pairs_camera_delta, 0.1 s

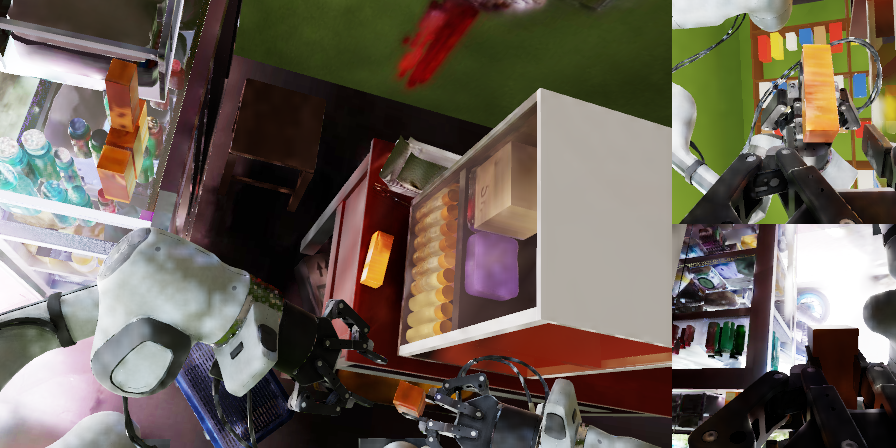R 109 251 763, -86 -15 49, -36 86 -36, 24. L 44 197 695, 76 49 42, 36 -86 36, 51. Camera 1751, 27 -31 -91

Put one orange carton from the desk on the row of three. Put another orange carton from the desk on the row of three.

R: position x=+0 y=+0 z=+0 grip=-24 | L: position x=+15 y=+10 z=+9 rotation rx=+0.7 ry=+1.2 rz=+0.2
